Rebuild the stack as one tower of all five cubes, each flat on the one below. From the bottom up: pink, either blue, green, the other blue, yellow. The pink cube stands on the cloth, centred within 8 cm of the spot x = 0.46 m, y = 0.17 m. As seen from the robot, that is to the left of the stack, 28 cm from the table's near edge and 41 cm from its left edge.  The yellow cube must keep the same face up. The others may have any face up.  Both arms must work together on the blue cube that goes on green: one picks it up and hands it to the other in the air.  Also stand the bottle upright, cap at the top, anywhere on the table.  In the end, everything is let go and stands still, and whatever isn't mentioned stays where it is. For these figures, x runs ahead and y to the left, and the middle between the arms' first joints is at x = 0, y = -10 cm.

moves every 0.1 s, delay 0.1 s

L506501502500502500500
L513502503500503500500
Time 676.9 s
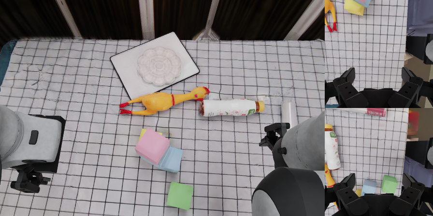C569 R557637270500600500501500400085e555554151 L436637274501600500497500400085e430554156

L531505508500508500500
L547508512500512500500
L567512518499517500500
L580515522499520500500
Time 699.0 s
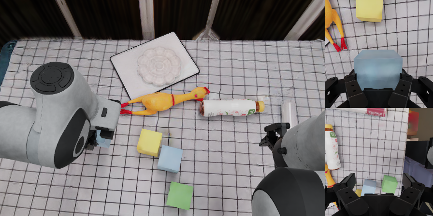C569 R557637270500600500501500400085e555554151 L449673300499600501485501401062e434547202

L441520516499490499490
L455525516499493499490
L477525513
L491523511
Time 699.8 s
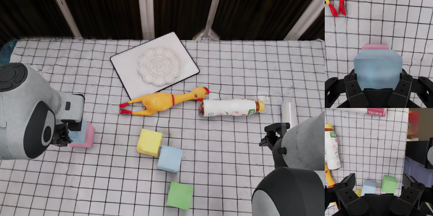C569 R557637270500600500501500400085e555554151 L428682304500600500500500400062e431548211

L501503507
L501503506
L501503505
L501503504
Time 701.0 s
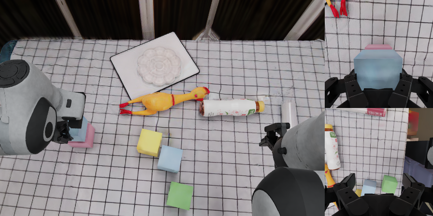C569 R557637270500600500501500400085e555554151 L429683306500600500498500400062e431549213

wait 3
L500500499
L500502499
L500506499
L500510498
L500514498
L500517497
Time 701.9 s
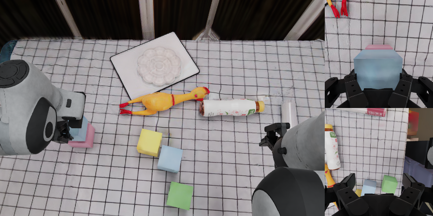C569 R557637270500600500501500400085e555554151 L429683306500600500498500400062e431549214

L500516497
L500514497
L500510497
L500507497
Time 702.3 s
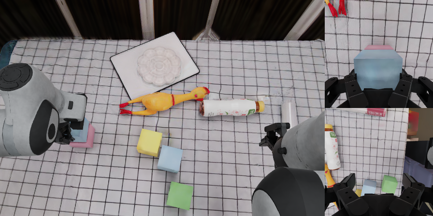C569 R557637270500600500501500400085e555554151 L429686306500600500498500400062e431549216

L500505497
L500505497
L500504498
L500503498
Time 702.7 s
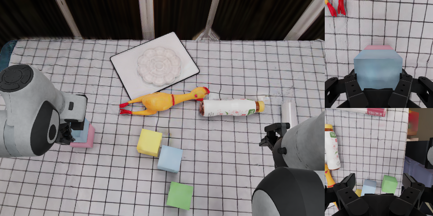C569 R557637270500600500501500400085e555554151 L429687306500600500498500400062e431550216

L500502499
hold
hold
hold
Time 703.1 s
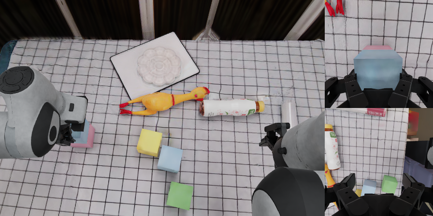C569 R557637270500600500501500400085e555554151 L429688306500600500498500400062e431550217

hold
L500500500500500500524
L500500500500500500524
L500500500500500500524
L500500500500500500516
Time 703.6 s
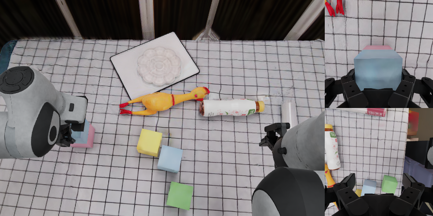C569 R557637270500600500501500400085e555554151 L429688306500600500498500400073e431550217

L500500500500500500508
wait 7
L500493500
L500487500
L504470498
L509453495500501500500
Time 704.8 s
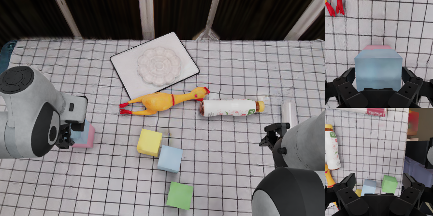C569 R557637270500600500501500400085e555554151 L429687306500600500498500400085e431549215

L531451481500502500500
L551455469499503500500
L569471456499504501500
L578487447498504501500
